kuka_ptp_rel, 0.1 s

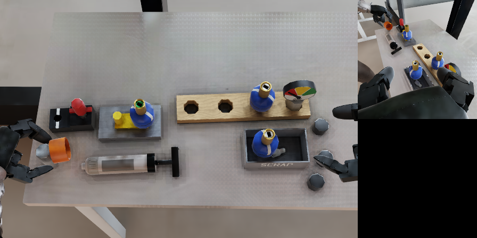R joints 9 -39 -21 -31 16 49 9, 269 -220 185, 39 82 -41, 90 -43 0, 74, tips -16 38 130, -18 123 127, -47 42 59. L joints -7 46 -4 34 2 -10 -12, 279 281 52, 11 -69 -72, 98 18 -2, 46, tips 9 56 126, 10 111 133, 45 42 56. Camera 8 -4 865, 39 4 -92, 2 -100 -3

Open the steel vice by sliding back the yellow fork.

R: GRIP(78.1)
L: PTP_REL {A1 1.70, A2 2.85, A3 1.45, A4 -9.27, A5 -1.63, A6 8.14, A7 -1.07}
L: GRIP(51.7)
